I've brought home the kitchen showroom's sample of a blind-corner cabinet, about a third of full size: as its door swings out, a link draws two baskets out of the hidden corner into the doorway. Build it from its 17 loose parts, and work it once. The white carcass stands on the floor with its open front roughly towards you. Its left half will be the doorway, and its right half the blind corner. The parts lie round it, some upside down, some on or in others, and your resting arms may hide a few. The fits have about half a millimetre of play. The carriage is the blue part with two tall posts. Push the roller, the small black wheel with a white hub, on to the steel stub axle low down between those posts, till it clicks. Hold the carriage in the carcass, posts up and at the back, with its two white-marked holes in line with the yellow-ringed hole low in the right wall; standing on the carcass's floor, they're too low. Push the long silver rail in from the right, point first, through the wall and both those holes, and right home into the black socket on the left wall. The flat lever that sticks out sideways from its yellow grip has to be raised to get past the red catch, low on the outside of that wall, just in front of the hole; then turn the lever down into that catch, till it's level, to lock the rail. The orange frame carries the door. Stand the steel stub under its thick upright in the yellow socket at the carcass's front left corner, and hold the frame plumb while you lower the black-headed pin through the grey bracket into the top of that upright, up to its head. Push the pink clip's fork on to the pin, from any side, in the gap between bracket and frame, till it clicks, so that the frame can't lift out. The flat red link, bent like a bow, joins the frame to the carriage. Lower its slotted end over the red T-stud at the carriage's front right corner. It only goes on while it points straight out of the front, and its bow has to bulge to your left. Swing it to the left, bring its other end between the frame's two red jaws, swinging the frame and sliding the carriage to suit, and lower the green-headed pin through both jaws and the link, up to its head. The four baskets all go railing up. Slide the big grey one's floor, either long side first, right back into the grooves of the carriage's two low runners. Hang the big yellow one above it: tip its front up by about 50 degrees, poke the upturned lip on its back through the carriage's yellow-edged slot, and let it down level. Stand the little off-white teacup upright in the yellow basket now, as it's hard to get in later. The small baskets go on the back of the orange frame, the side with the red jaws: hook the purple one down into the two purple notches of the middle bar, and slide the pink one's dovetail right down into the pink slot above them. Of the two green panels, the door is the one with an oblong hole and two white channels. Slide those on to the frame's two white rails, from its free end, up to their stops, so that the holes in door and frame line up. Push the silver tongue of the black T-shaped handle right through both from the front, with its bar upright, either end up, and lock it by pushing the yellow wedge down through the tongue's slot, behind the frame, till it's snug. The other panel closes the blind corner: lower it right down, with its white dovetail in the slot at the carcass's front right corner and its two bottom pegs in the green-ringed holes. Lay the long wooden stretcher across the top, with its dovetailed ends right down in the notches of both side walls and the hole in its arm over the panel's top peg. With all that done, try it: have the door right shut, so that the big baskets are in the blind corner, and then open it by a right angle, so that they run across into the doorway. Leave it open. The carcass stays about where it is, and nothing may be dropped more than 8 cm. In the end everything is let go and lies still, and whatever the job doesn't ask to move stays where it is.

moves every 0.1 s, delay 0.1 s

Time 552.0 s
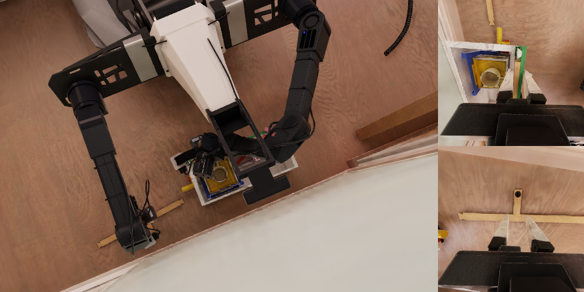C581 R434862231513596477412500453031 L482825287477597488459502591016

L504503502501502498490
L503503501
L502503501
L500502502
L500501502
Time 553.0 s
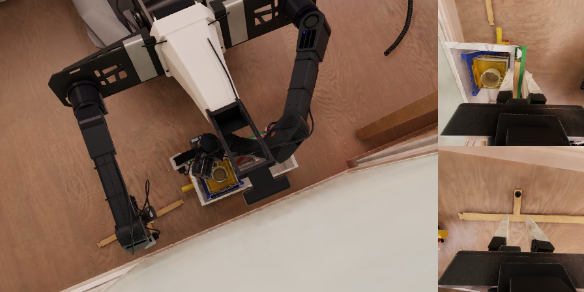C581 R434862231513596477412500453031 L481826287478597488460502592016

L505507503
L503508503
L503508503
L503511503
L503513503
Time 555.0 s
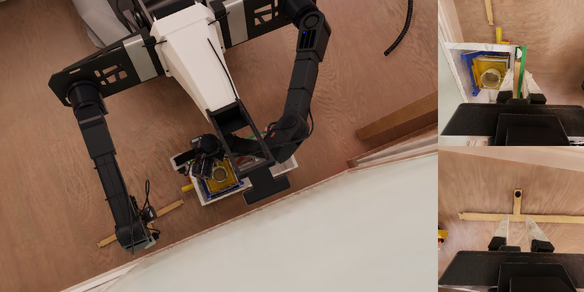C581 R434862231513596477412500453031 L482826287478597489461502592016

L501496501
L501497502
L501497502
L501498501
hold
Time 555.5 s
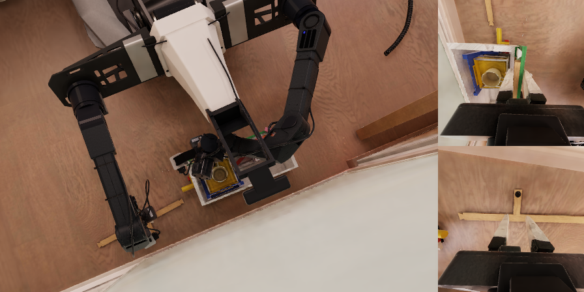C581 R434862231513596477412500453031 L482825287478597489461502592016

hold
hold
hold
hold
L500500501500499499490
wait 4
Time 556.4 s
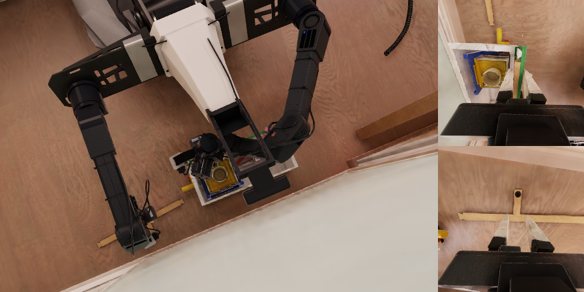C581 R434862231513596477412500453031 L482824287478597489461502592016

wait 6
L500503501501501500490
L499504501
L500505501
L501506501
L500506501
L500506501
L499505501
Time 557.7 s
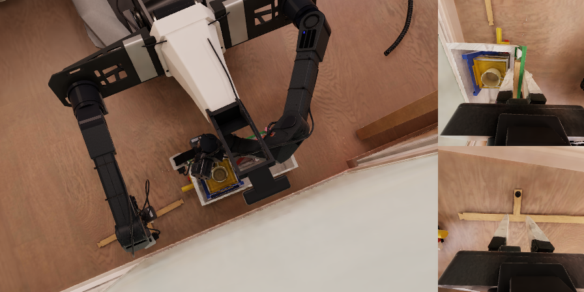C581 R434862231513596477412500453031 L481825287478597489461502592016

L500505501
L499507501
L500500500500500500490
L500500500
hold
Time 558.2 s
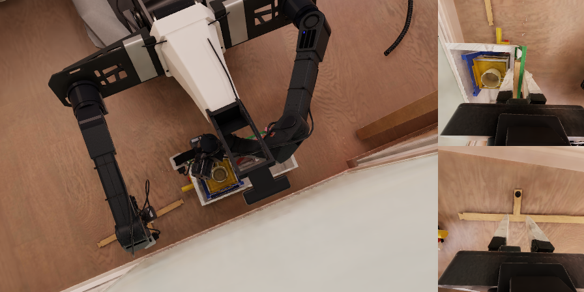C581 R434862231513596477412500453031 L481826287478597489461502592016

hold
L498501501
L497501501501501501490
L497501502
L498500502
L500500502
L501501502
L501501501
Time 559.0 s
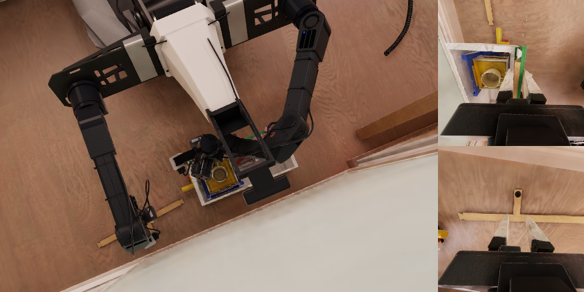C581 R434862231513596477412500453031 L481826287479597489461502592016

L501500499
L501500499
L499501500
L498500499
L497500499
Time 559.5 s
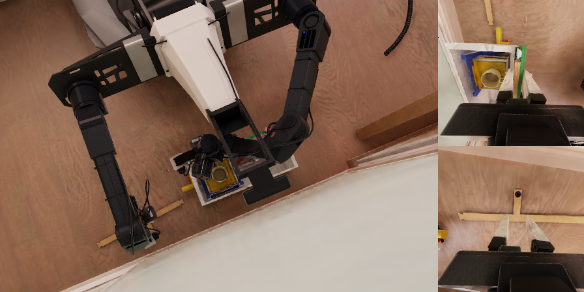C581 R434862231513596477412500453031 L482826287478597489461501592016

L496499500
L494499501
L495499502
L497500502
L499502501
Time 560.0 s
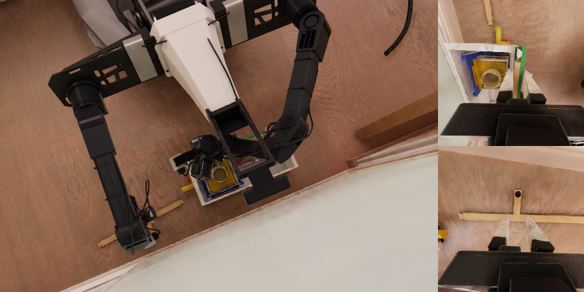C581 R434862231513596477412500453031 L482826287479597490462501592016

L502503499
L502503499
L499504500
L498507501
L498509501
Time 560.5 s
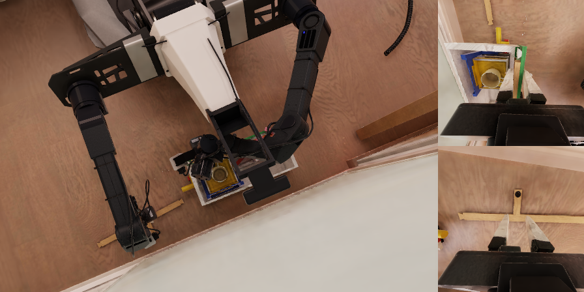C581 R434862231513596477412500453031 L482826287479597490462501592016

L500500500500500500490
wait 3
L499504501
L499506501
L499508501
L500500500
hold
L500500501
hold
L498496501
L497491500
L498491501
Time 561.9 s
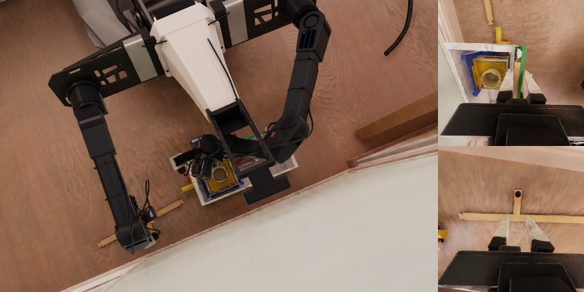C581 R434862231513596477412500453031 L482826287479597490461501592016

L499490500
L499492500
L499494499
L499495499
L499495499
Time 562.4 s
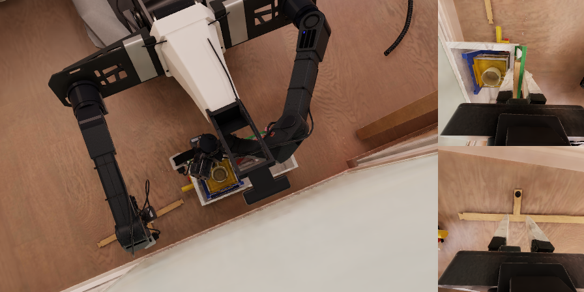C581 R434862231513596477412500453031 L482825287480597490461502592016

L499496499
L499496500
L499496499
L499497500
hold
hold
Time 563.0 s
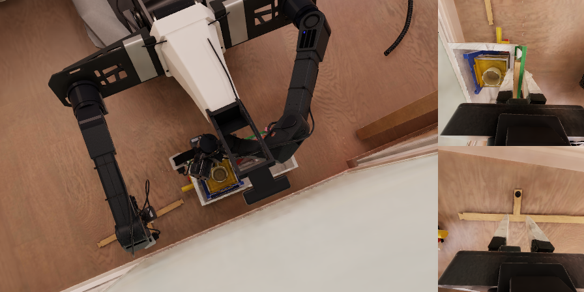C581 R434862231513596477412500453031 L482824287479597490462501592016

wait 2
L502502500500500501490
L504503501
L507505500500499501490
L506505500
L505504499
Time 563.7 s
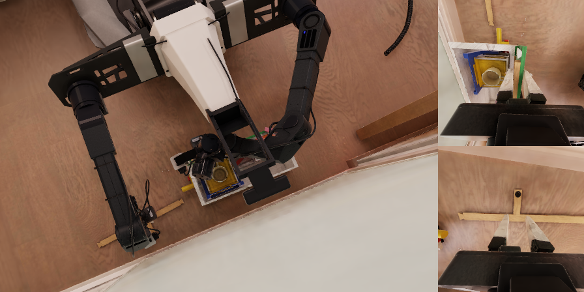C581 R434862231513596477412500453031 L482824287477597490461501592016

L503503500
L503503500
L503503500
L503503500
L502502500
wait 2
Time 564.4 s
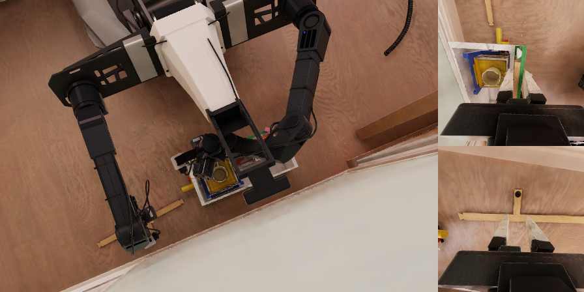C581 R434862231513596477412500453031 L482824287477597490461501592016

hold
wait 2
L501501500500501499490
L501502500
L500504501
L500505501
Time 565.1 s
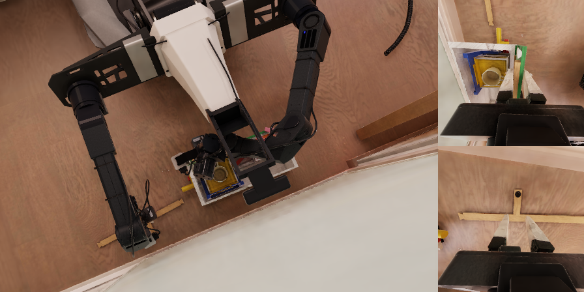C581 R434862231513596477412500453031 L482824287477597490462501592016

L499505501
L499504501
L499505501
L499506501
L499507501
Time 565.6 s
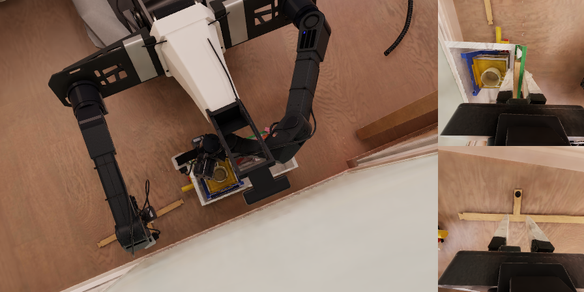C581 R434862231513596477412500453031 L483826287477597490462501592016

L499508501
L500509501
L500507501
L500500500
L500500500
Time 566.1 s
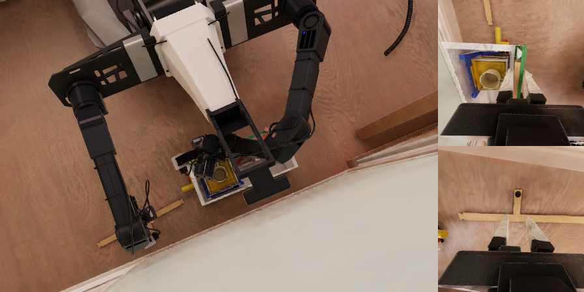C581 R434862231513596477412500453031 L482827287476597490462501592016

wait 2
L500502501
L500503501
L500504501
L501505501
L501505501
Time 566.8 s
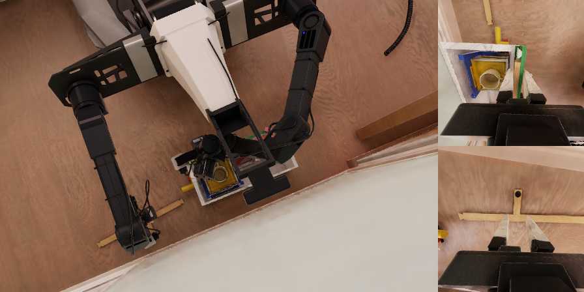C581 R434862231513596477412500453031 L482828287477597490462501592016

L501503501
L501502501
L501502501
L500502501
L500502501
L501502501
L501501501
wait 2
L500504501
L500506501
L501508501
L501509500
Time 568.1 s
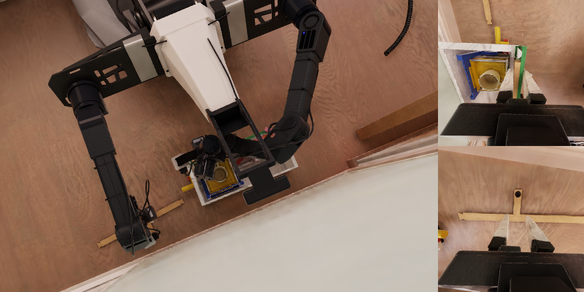C581 R434862231513596477412500453031 L482829287477597490462501593016

L501510500
L501508500
L501508500
L501509500
L501509501
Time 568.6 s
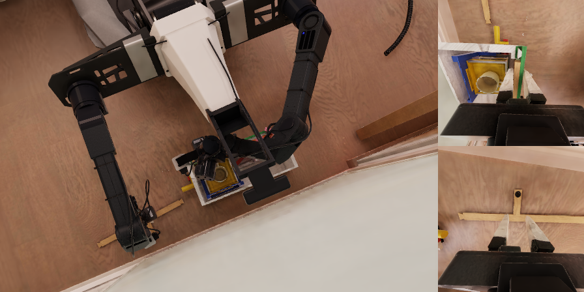C581 R434862231513596477412500453031 L482832287477597489462501593016

L501509501
L501509500
L501509501
L501506501
L501504501
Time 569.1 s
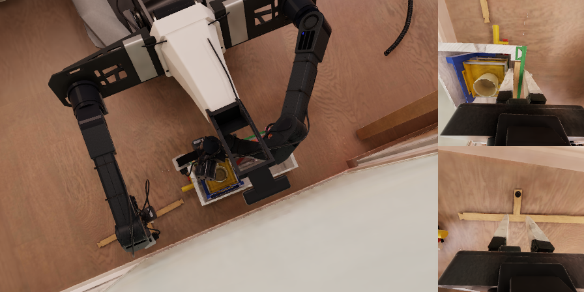C581 R434862231513596477412500453031 L482835287477597489462501592016

L501503501
L501503500
L501503500
L501502501
hold
hold
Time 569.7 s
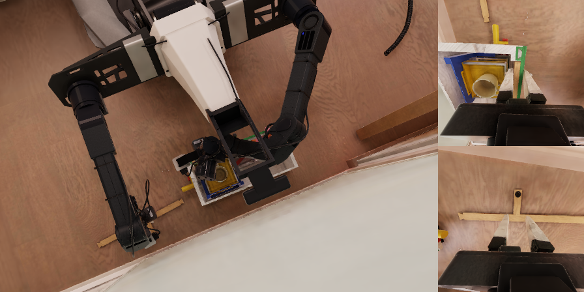C581 R434862231513596477412500453031 L482836287477597489462501592016

hold
L501503500
L501506500
L501506500
L501504501
L501503500
L501503500
L501503500
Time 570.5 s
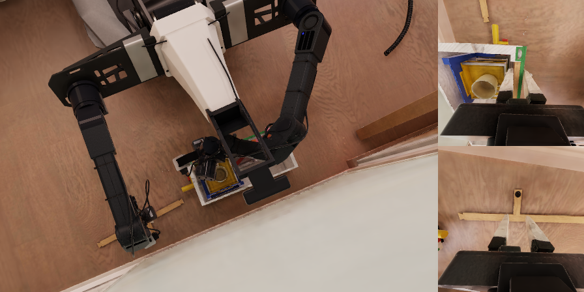C581 R434862231513596477412500453031 L482836287477597489462501592016

L500500500
hold
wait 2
L500499500500500500514
L501498499500500500511
L499498499500500501508
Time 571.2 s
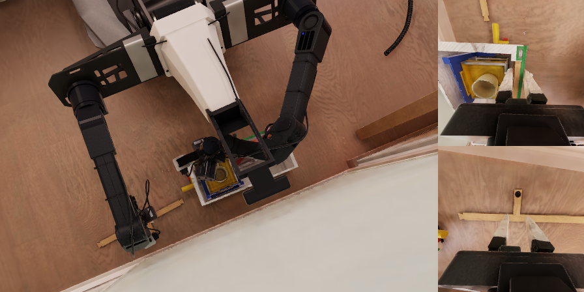C581 R434862231513596477412500453031 L483837287478597489462501592022

L494494499
L493487501499501503500
L493480503499501503500
L495471504500501504500
L497462503500501504500
